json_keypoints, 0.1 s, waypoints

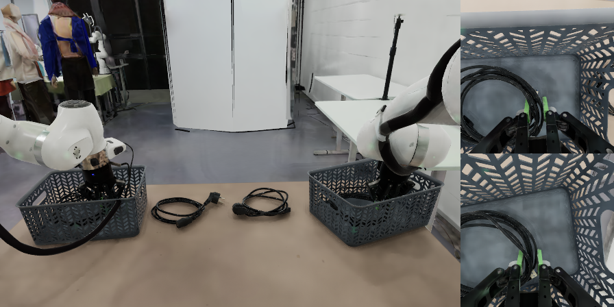R 654 -521 45, 23 2 -97, 11 -99 1, 20. L 687 302 49, 23 3 -97, 14 -99 0, 21. Camera -131 -74 535, 93 0 -37, -1 -100 -3
{"right": {"points": [626.1, -522.7, 161.3, 651.8, -500.6, 44.4, 656.2, -540.5, 44.7]}, "left": {"points": [659.2, 299.0, 166.0, 689.4, 281.9, 49.3, 683.8, 322.6, 49.1]}}

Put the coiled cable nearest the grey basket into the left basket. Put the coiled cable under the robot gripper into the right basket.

{"right": {"points": [626.2, -521.1, 147.9, 653.8, -509.4, 31.3, 655.3, -529.3, 31.4]}, "left": {"points": [658.4, 299.2, 147.8, 688.1, 292.1, 31.4, 686.0, 312.0, 31.3]}}
